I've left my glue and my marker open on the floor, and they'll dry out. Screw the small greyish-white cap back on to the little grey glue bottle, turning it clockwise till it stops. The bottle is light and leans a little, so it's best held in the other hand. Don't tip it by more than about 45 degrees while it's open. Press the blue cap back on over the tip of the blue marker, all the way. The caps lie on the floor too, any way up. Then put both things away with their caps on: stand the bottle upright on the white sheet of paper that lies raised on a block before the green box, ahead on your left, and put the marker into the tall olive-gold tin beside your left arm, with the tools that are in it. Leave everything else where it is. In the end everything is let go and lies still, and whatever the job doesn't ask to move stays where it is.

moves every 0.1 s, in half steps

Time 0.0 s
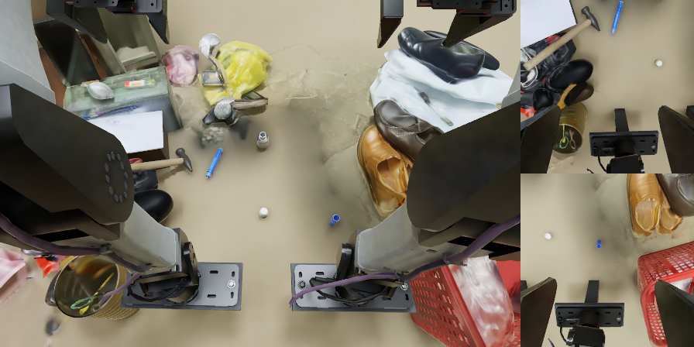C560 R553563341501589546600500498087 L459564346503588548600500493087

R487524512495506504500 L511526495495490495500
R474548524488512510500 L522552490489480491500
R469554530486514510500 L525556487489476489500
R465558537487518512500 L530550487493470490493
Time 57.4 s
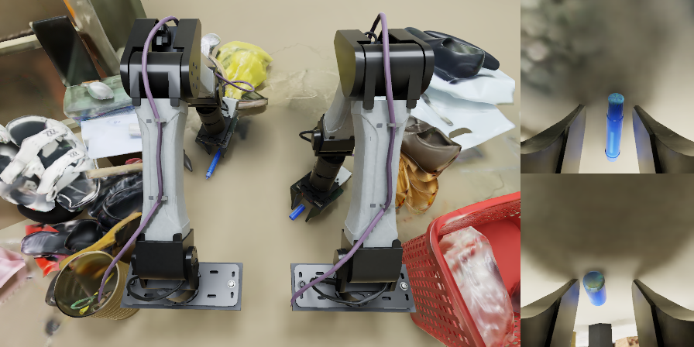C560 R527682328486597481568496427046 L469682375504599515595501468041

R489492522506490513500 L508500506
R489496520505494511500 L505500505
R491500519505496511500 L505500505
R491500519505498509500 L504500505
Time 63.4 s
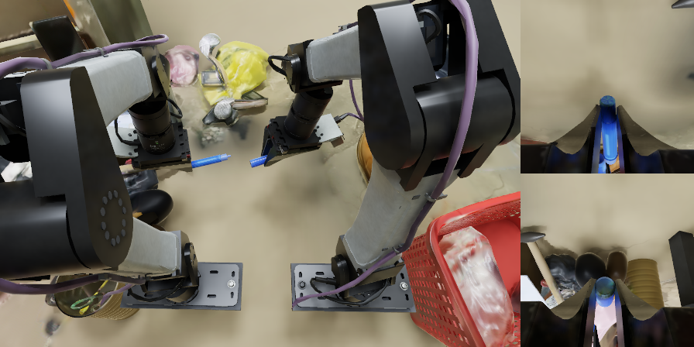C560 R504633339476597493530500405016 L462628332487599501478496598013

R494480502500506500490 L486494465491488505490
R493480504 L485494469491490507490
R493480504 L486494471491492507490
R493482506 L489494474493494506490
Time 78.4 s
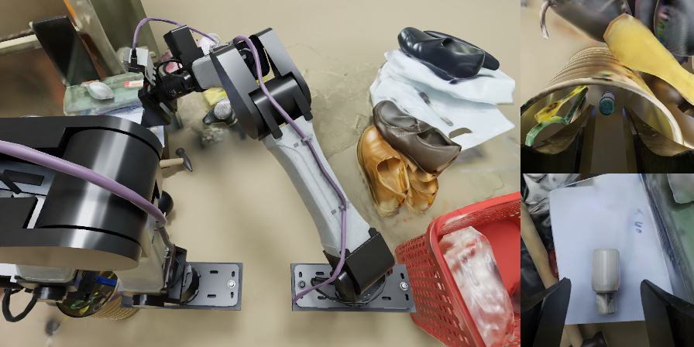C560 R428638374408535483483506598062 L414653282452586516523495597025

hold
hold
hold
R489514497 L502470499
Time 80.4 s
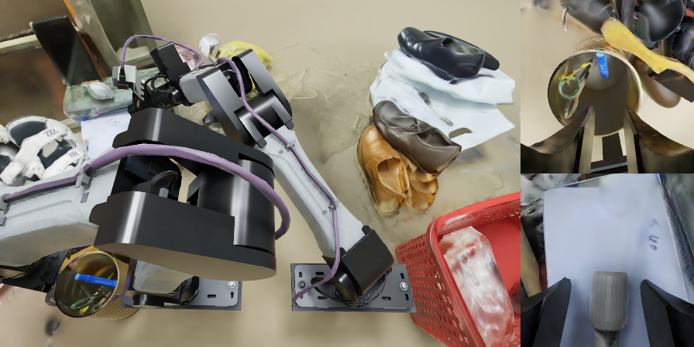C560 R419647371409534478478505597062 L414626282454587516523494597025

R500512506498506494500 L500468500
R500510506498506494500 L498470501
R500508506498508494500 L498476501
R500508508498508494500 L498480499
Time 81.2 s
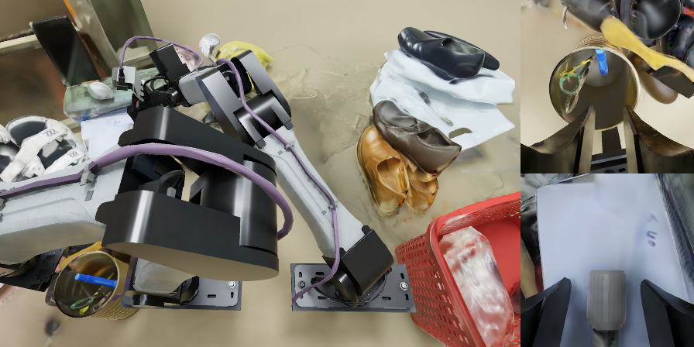C560 R419648372409536480480505598062 L414624282454587516523494597025

L496486499
L498492501
hold
hold
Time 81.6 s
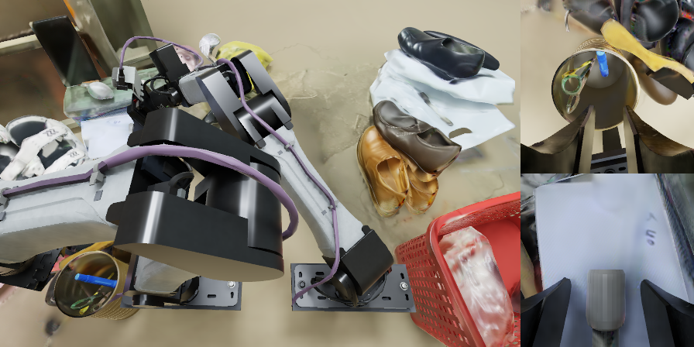C560 R419648372409536480481506598062 L414622282453587516523494597025

hold
hold
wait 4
R500498500500500500460
R500498500500500500460
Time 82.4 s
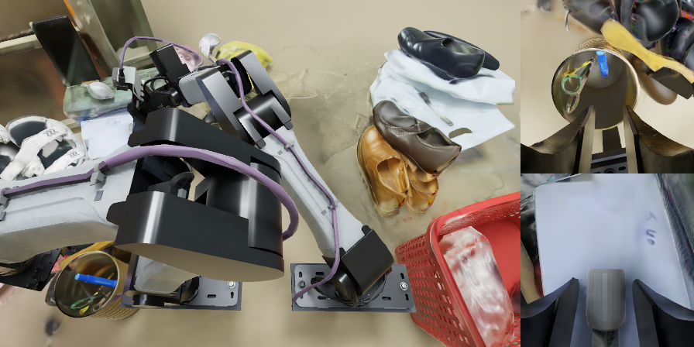C560 R419648372409536480481506598040 L414622282453587516523494597025

R500498500500500500460
R499500498500500500468
R499500498500500500468
R499500498500500500468
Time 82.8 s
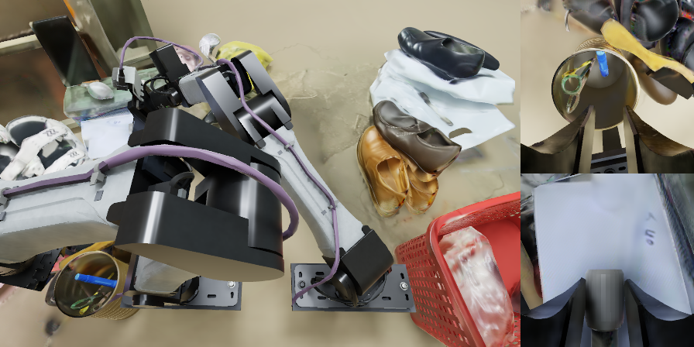C560 R419648372409536480481506598033 L414622282453587516523494597025

R509476502488510495490
R519454503475520492490
R529442500466528489490
R539428499459534489490
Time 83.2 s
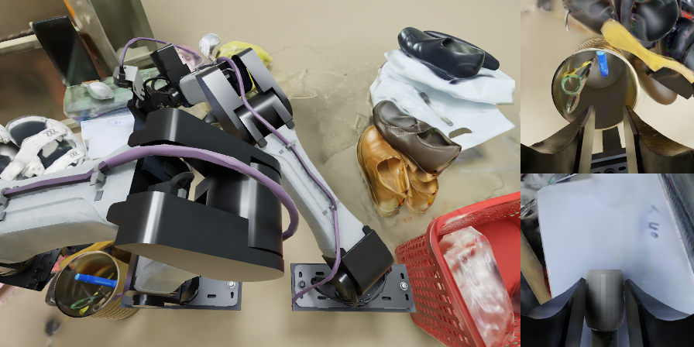C560 R420648370410539482489518598033 L414622282453587516523494597025

R542428494459536489490
R545428498462538492490
R548430501467540493490
R547434503469540494490
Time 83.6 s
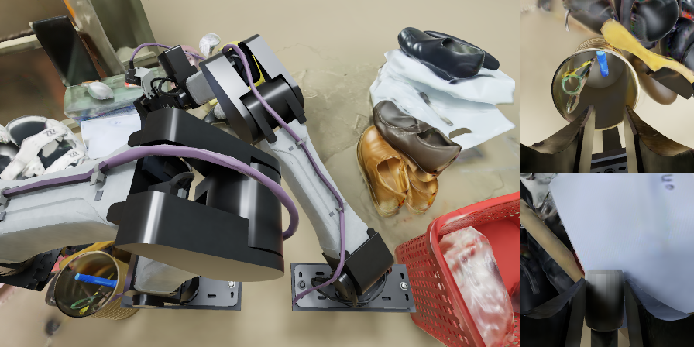C560 R428647364412545487508542590033 L414622282453587516523494597025

R544436502472540495490
R542436503472540497490
R542438501472540497490 L514500519501494496500
R542438503474542497490 L527500538500488492500
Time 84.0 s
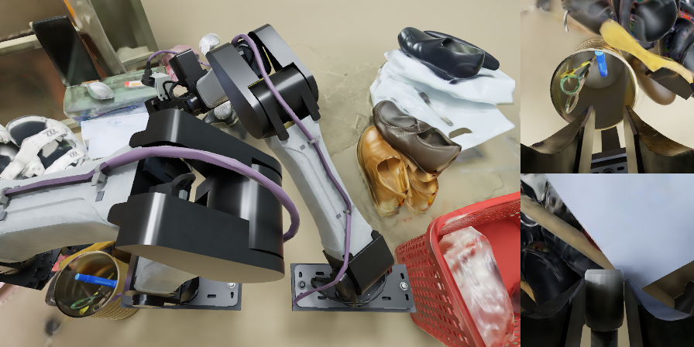C560 R434646360413549492525557579033 L414622282453587517523494597025

R544440502474542497490 L542502553500480485500
R544442502474542495490 L551506550499472482500
R544444502472540495490 L554510543498464478505
R544446500472540495490 L555510539496462478505
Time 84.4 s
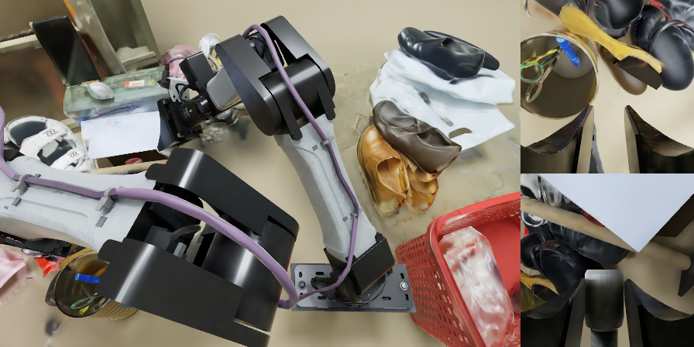C560 R441645357416555498542567561033 L420621294458589518521491597027

R545452498469540494490 L553508539496460478505
R546456493469540494490 L552510537494460477500
R545460491469540492490 L551514535494460477500
R547464489466540491490 L551516535492460477500
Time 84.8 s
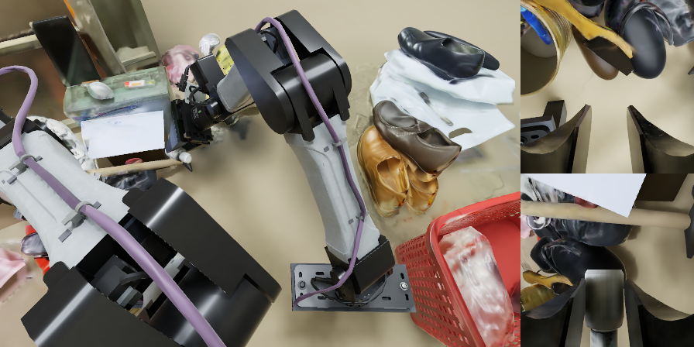C560 R448644354420560502557574536033 L428620305464592515509487599031

R545466489464540491490 L551516533490460478500
R544470488464542489490 L550514536490460478500
R542474488461542488490 L547512535490460480505
R542478486461540488490 L547512535491462482505
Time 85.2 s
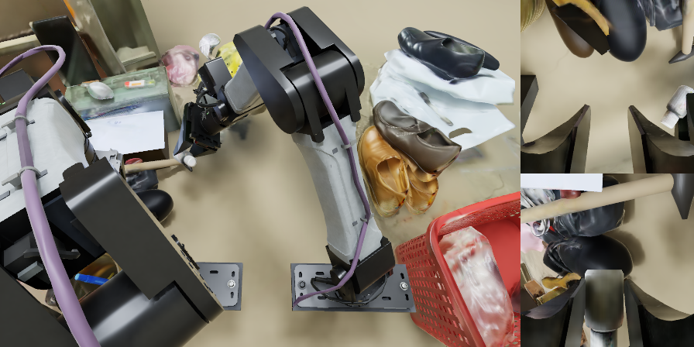C560 R453645351425566504566575511033 L436621316473595512495486599034

R538478487461540488490 L548514532488462480500
R540482487461540488490 L549514534488464480500
R537482485461540486490 L547514535486464481500
R535484486461540486490 L549514534486466481500
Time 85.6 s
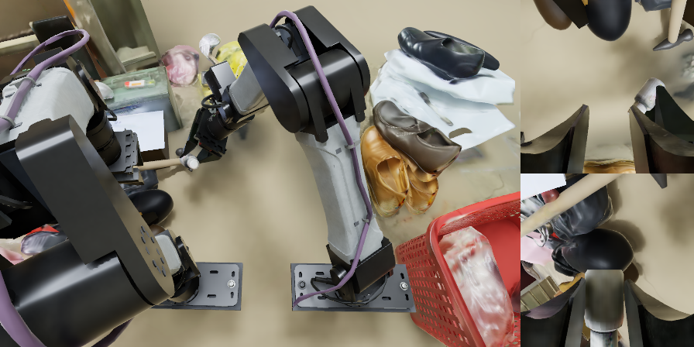C560 R456647349430572503570569484033 L442621325480597509482487598036

R535484486459540487490 L551514533488468480505
R535486486459542487490 L553516533488468480505
R535486486459542487490 L554518529488470479500
R535488484459542487490 L553520527486472479500
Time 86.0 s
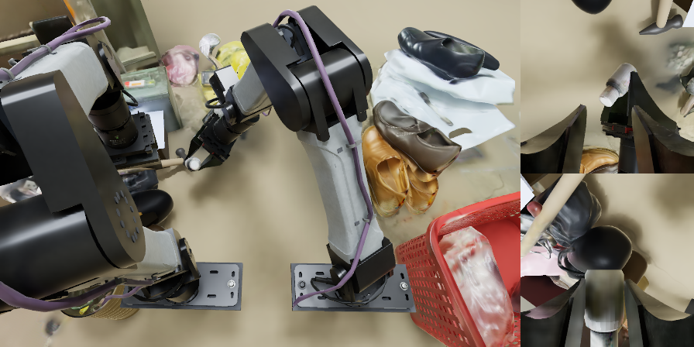C560 R459649348436576500570559458033 L449621335486599508470488595040

R531486483458540485490 L550522521486476481500
R531486483456540485490 L549524518487478483500
R527484486456540485490 L547528512486480485500
R526484489456540485490 L545530512486482485500
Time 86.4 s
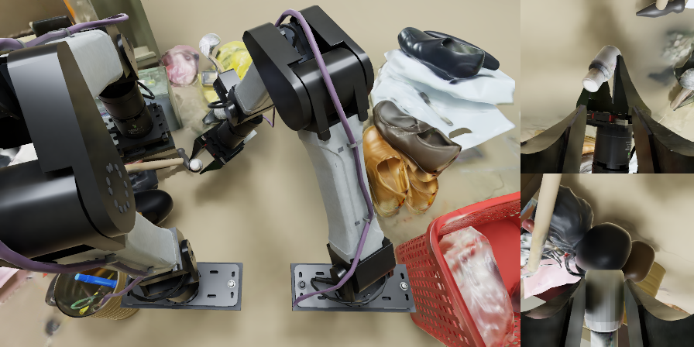C560 R462650346440580495564544437033 L455623341493600507462491592040

R523482492456542485490 L540532510486484487500
R519482495456540485490 L536532509489486489500
R516480500468532488490 L526528503490488493500
R515482500468528488490 L523526506492490494500
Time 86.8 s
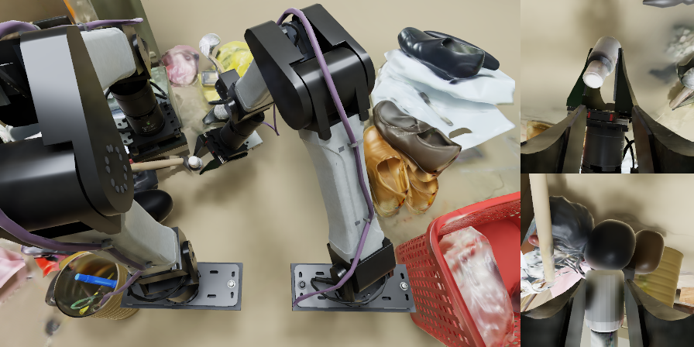C560 R463649346443582490554528421033 L459625343496600504457495590040

R515486496468528488490 L522528504493492496500
R515488494468526488490 L522528504493494496500
R516494491474520489490 L516526500491494496500
R518496489474518491490 L516526498491494496500
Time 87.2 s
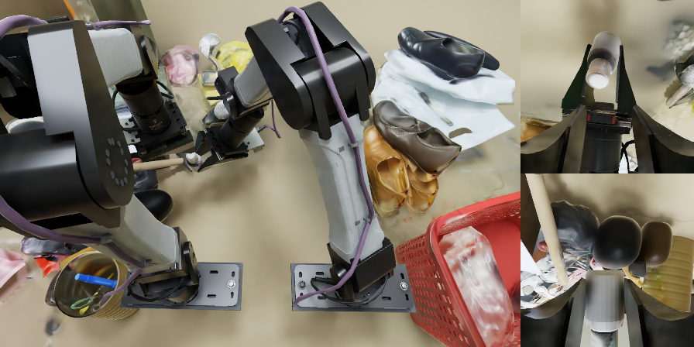C560 R462648347445582488547518413033 L461626346498600505455494589040

R518498489474518491490 L515528496489496497500
R518498489472520489490 L518528499491496496500
R516498489470520490490 L518528499491496496500
R516498489473518491490 L516526498491496496500
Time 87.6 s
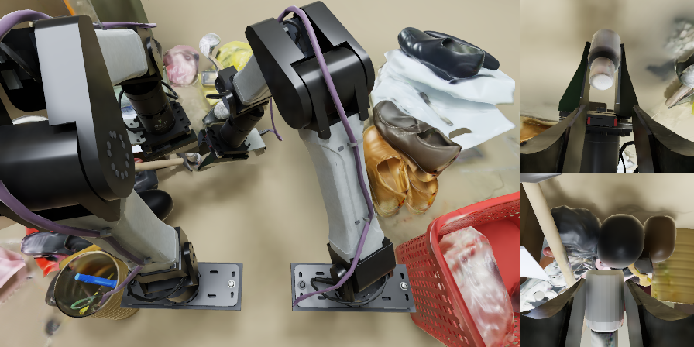C560 R463648347446583485540510409033 L463628347499600505453495588040

R515500487479512493490 L512522492491496498500
R517500487482508495490 L509520489489498499500
R515498487486506496490 L507520488489498499500
R515498487487504497490 L507520488489500499500
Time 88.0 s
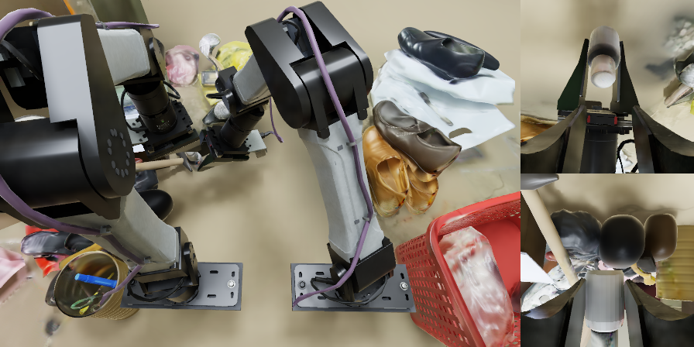C560 R463648347447583484538506408033 L463628348499600505453495588040

R513496488489504497490 L506520486489500499500
R511496489491504498490 L505516488491500498500
R506496490494502500490 L503510489494498500500
R502494491 L502506491
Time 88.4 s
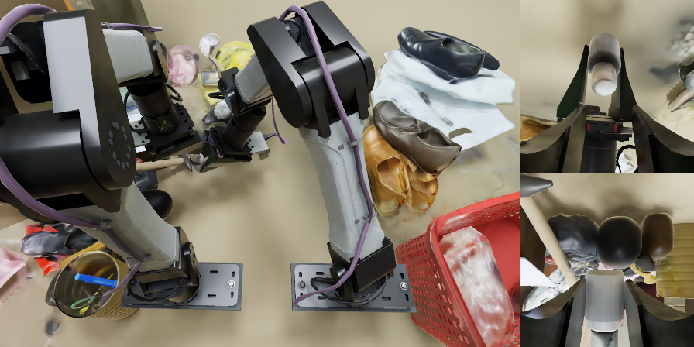C560 R465649347448584482536502407033 L464630347499600503452497588040

R500494494 L502504491
R501494496 L502504491
R499494496 L502504491
R499496498 L502504491
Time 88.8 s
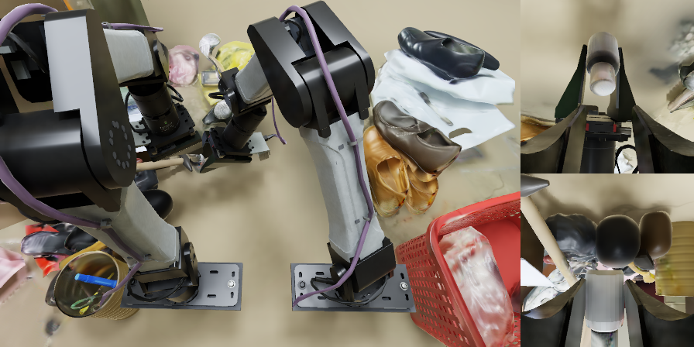C560 R465648346448583481536501407033 L464630347499600502452498588040

R499496498 L500502492
L500502492
L500502492
R499496502 L500502492
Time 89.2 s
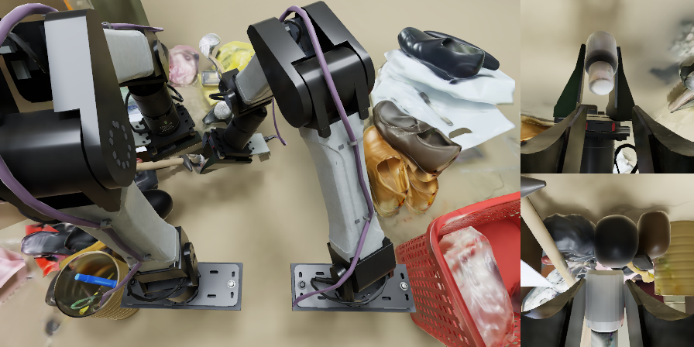C560 R465649346448583480536500407033 L464630347499600502452498588040

R499494502 L500502492
R499494502 L500502494
R499496502 L501502496
R499494502 L501502496
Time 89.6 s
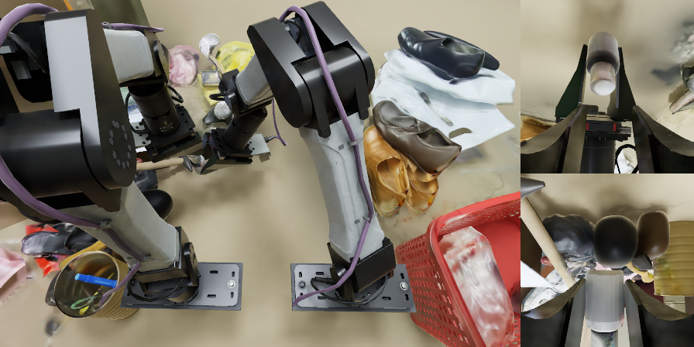C560 R465649345448583480536500407033 L464630346500600501452499588040

R497494505
R497494505
R497494505
R499496504
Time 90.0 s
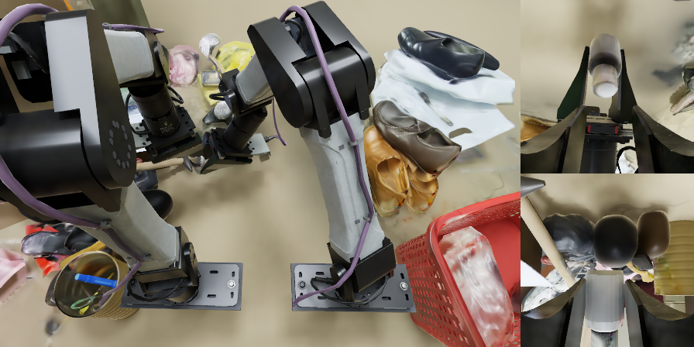C560 R465648345448583480536500407033 L464631346500600501452499588040

R499496502
hold
hold
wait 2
L497510497
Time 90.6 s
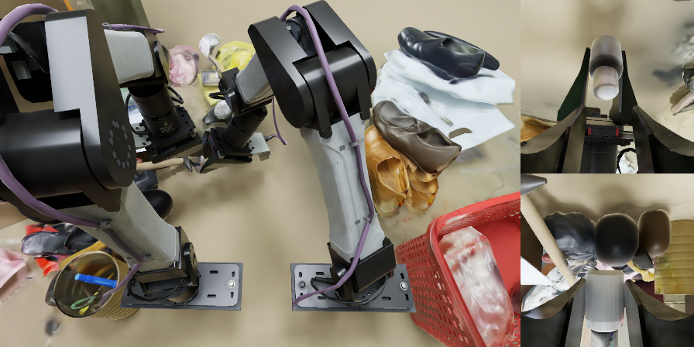C560 R465648346448583481536501407033 L464631346500600500452499588040

L496518493
L496524493
L493514506
L494512514508502500500
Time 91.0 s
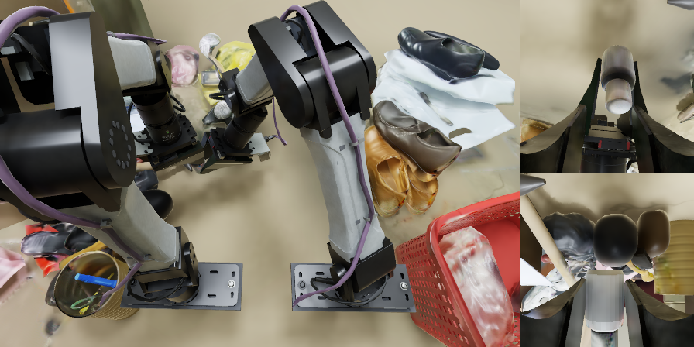C560 R465648345448583480536501407033 L465634343500600498452502588040

R499500504 L494514516506502500500
L494518514506502500500
L494522514506502500500
L494516514506502500500
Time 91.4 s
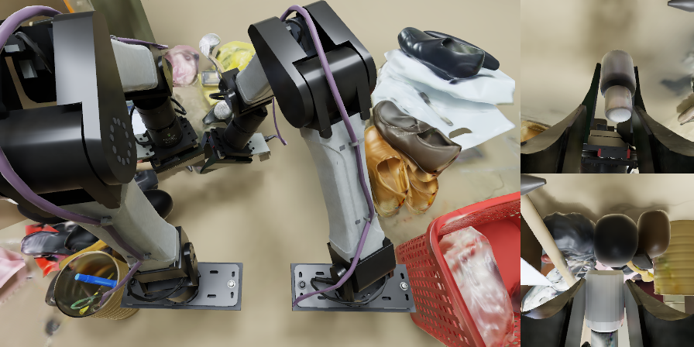C560 R465648345448583481536501407033 L465636343500600498452502588040

L494510514506502500495
L494506514506502500495
L494504514504502501494
L494504510504502501494
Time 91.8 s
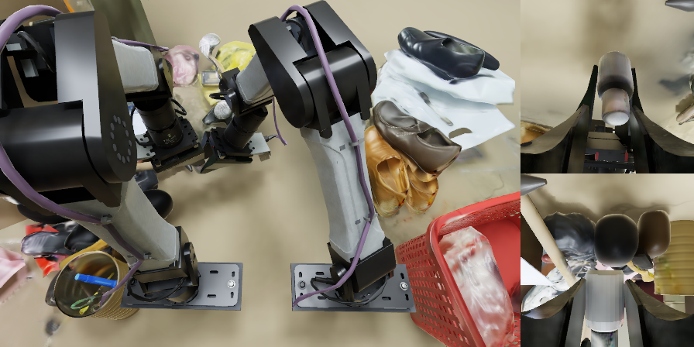C560 R465648346448583481536501407033 L465636344500600499452500588036

L494504510504502501494
L495504505502502499494
L497502505502502499494
L499502502500500500494
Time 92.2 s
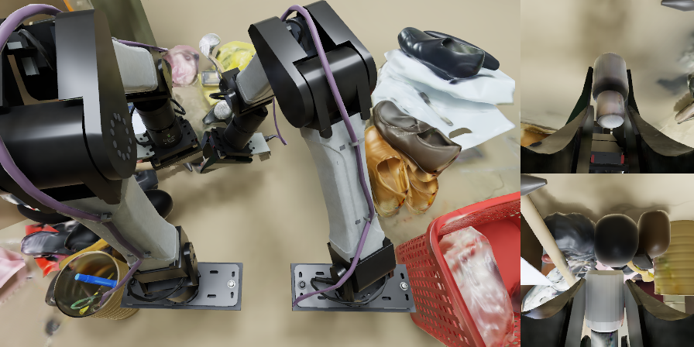C560 R465648346448583481536501407033 L464637345500600501453499588026

L501500502500500500494
L500500500500500500494
L501500498500500500494
L501500498500500500495
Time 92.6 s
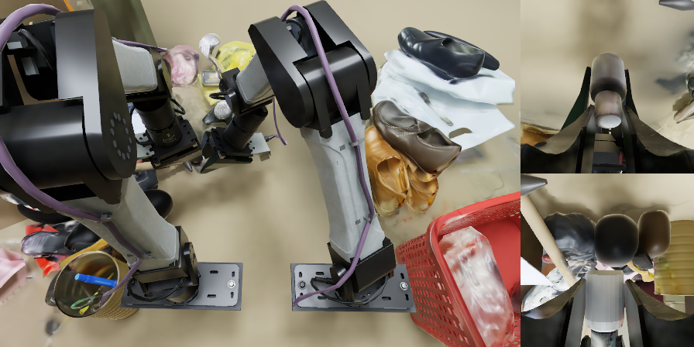C560 R465648346448583481536501407033 L464637345500600501453499588023

L501500498500500500495
L501500498498516501507
L499502498498532501500
L500500500498578501500
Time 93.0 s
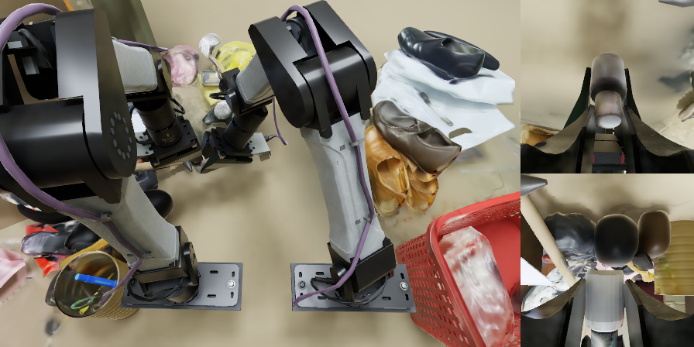C560 R465648346448583481536501407033 L464637345500600501459499591023

L500500500498616501500
L500498500499600502500
R495498497 L499496498499566502500
R496498495 L498498494498536501500
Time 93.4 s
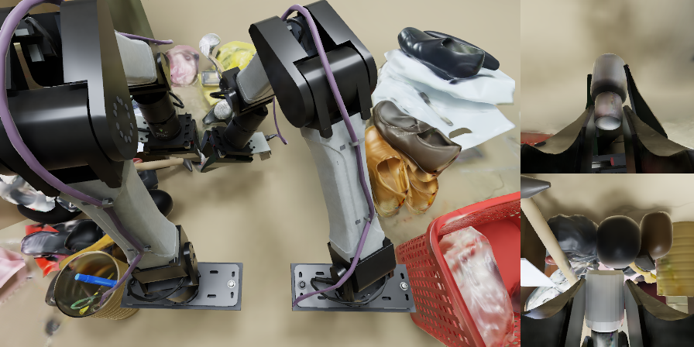C560 R465648346448584482535501406033 L465637345500600502497498600023

R497500497 L498496494498522501500
L500496494498514501500
L500498494496510501500
L500498494496506501500
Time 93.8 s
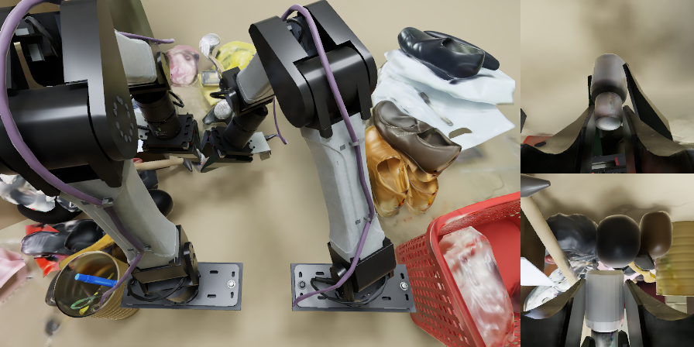C560 R465648346448583481535501406033 L465637345500600502505498600023

L501498496
L500498494
L500498494
L501500496
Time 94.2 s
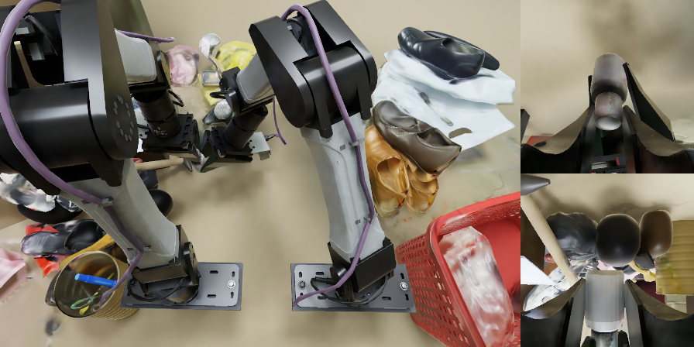C560 R465648346448583481535501406033 L465637345500600502506498600023

L501500496
L501500496
L501500496
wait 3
R500502500499500498524 L501500496498498499490
R500502500499500498524
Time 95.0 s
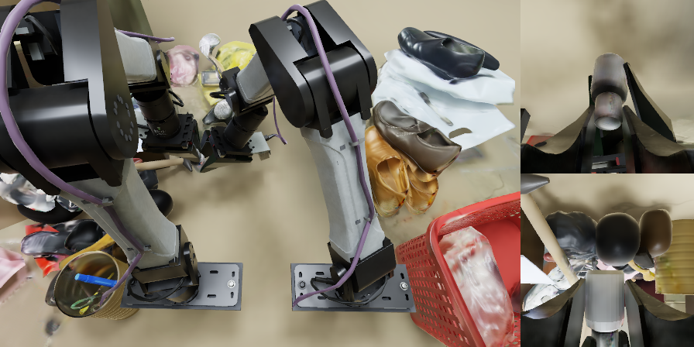C560 R465647346447583481536502407044 L465637344500600500506500600023

R500502500499500498522
R505508496 L498500509
R507508494 L498500509
R505508495 L498500509
R505508495 L498500509
R533508505 L481480505504514501490
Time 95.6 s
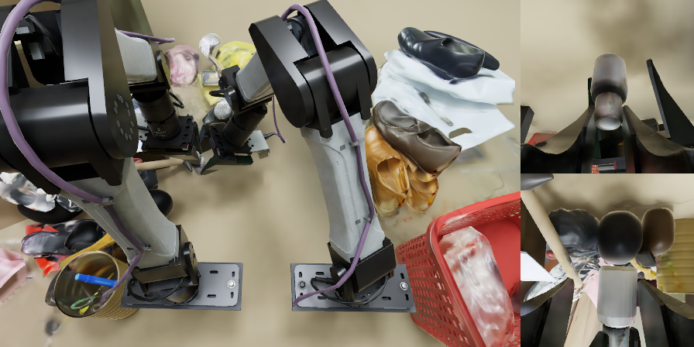C560 R465647347447583482536503407056 L465637343501600499506501600023

R558510515 L465460500503530503490
R581512521 L452458507504546505490
R594514525 L447464517504554505490
R594514517495498495500 L447476525506560507490
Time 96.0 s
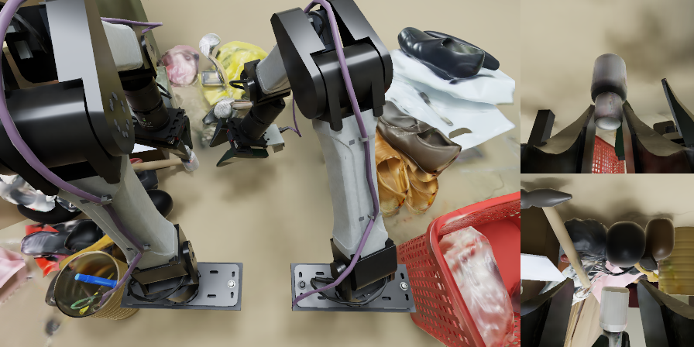C560 R474647353446583485533505406056 L460633344501600499520501598023

R590516508493494496500 L445488526505562509490
R560514491491492496500 L445492526503562510490
R534512482491492496500 L442492529503562510490
R513510473491492496500 L439490534505562511490
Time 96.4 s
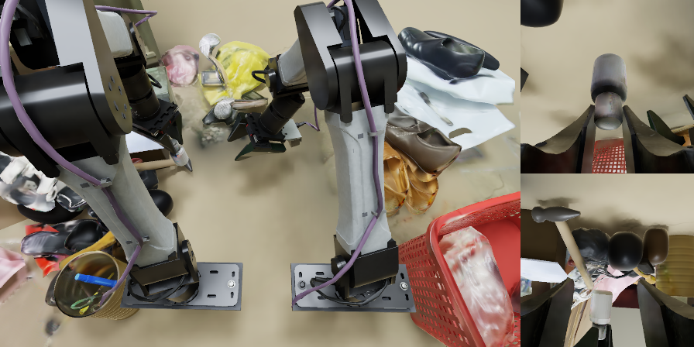C560 R484648357446583486533505406056 L454632347499600498545502589023

R505508474491494496500 L438490532505562511490
R506508476491496496500 L438490532505562511490
R504508478491496496500 L439492534505562511490
R505508480491496496500 L437492534503562512490
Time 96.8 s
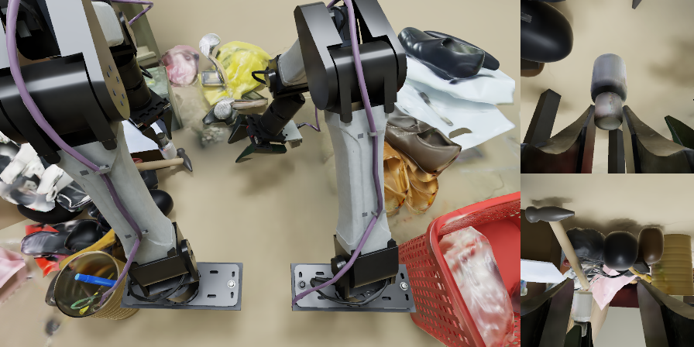C560 R485648355447583483535503406056 L446631351497600500570502571023

R502508485493498498500 L436492532503562512490
R502504491 L437492534503562512490
L436490532505562511490
L435490535505562511490
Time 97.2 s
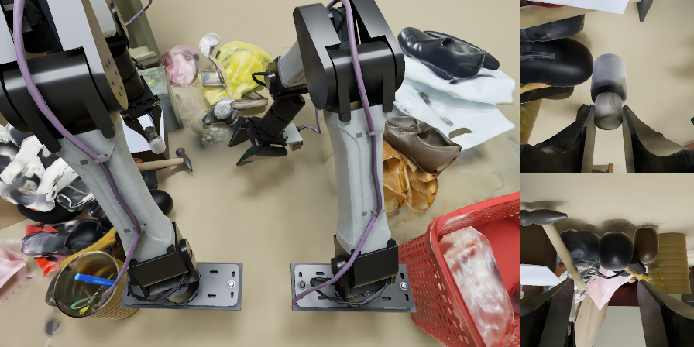C560 R485649354447583481535501406056 L439630355496600501587503549023

L435490535505562511490
L436490537503562512490
L436492537503562512490
L435492535503562512490
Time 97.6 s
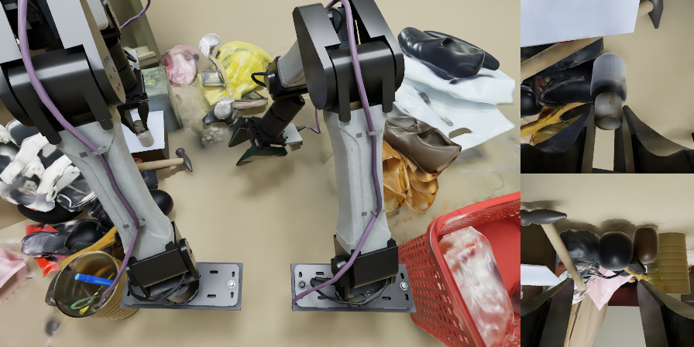C560 R485649354447583481536501407056 L433630358495600503596505527023

L433492535503562512490
L433490535505562511490
L434490537505562511490
L436490537505562511490
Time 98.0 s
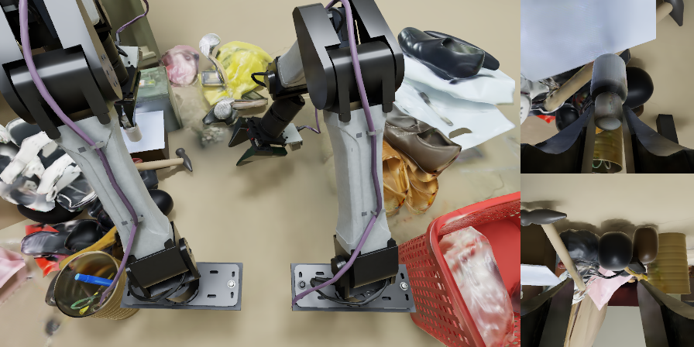C560 R485649354447583481536501407056 L424629362493600504600507496023

L438492538505560511490
L446498536505562511490
L452502534505562511490
L461508530505562511490
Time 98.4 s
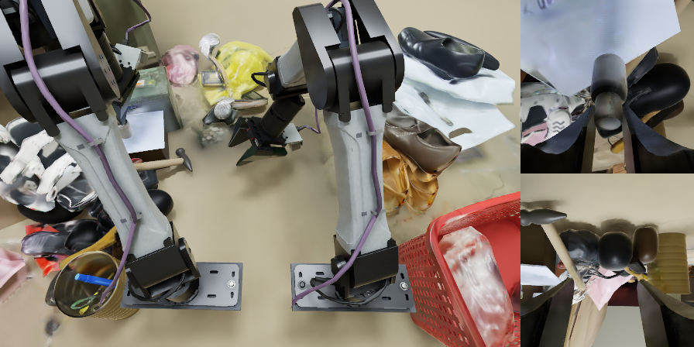C560 R485649354447583481536501407056 L419630364493600505596508472023

L467514530507562510490
L471520531511562509490
L477528527511560509490
L479520529513546509490
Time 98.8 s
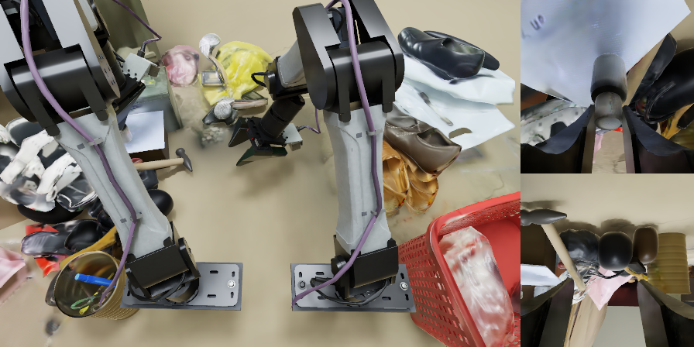C560 R485649354447583481536501407056 L417634363493600503583507444023

L479512535517530508490
L480506539519518507490
L481508535519510507490
L483510530516506506490
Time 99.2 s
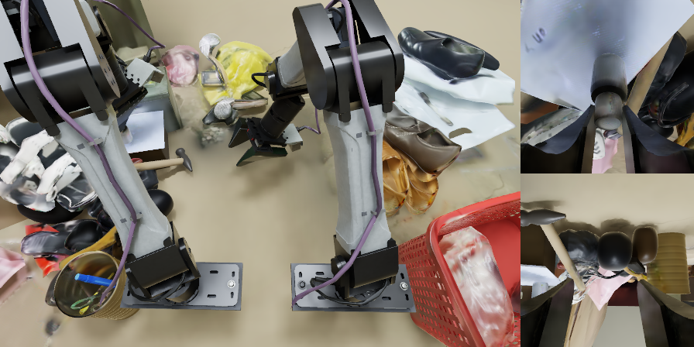C560 R485649354447583481536501407056 L416636364493600505578509438023

L485512529516504506490
L483510530516504504490
L485512529514504504490
L485508527514504504490
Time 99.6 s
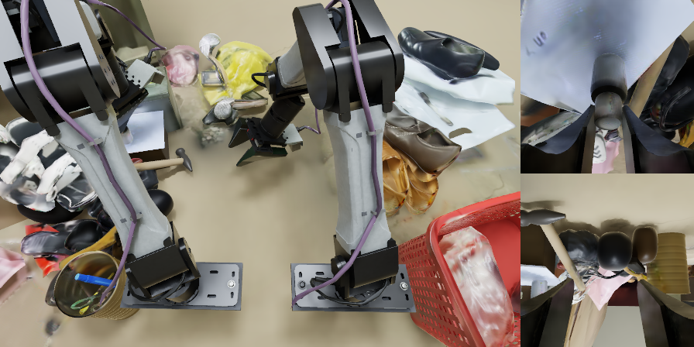C560 R485649354447583481536501407056 L416637364492600506578510438023

L486508525514504504490
L486508525512504505490
L486508525511504503490
L486504525512504505490
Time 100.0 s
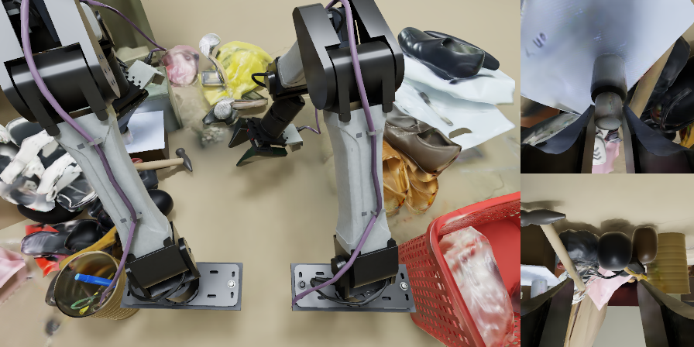C560 R485649354447583481536501407056 L416637365492599506577510437023

L486504525511504503490
L488504522511502503490
L490504517509502502490
L493504512507500502490
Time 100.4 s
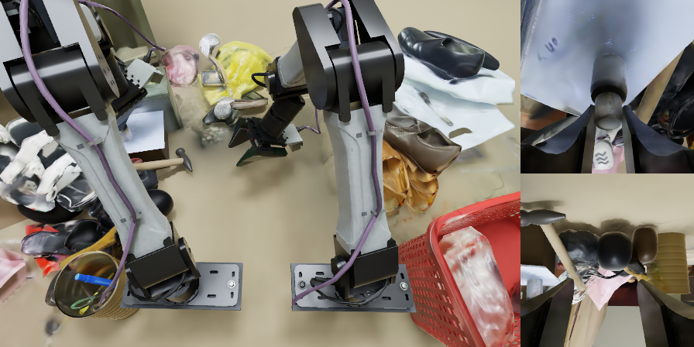C560 R485649354447583481536501407056 L414638367491599510576513437023

L498502507
hold
hold
hold
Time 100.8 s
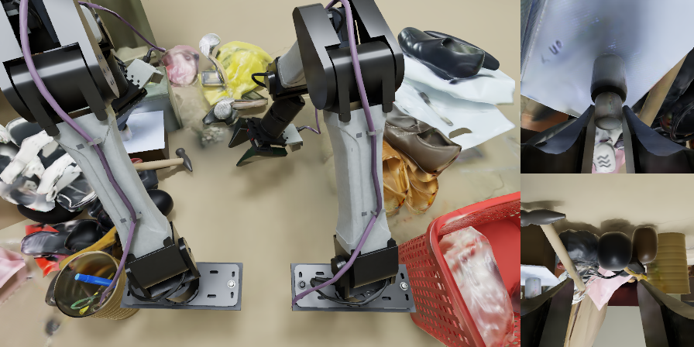C560 R485649354447583481536501407056 L414638367491599511576514437023

hold
hold
L501498498500500500538
L501498498500500500538
L502498499500500500528
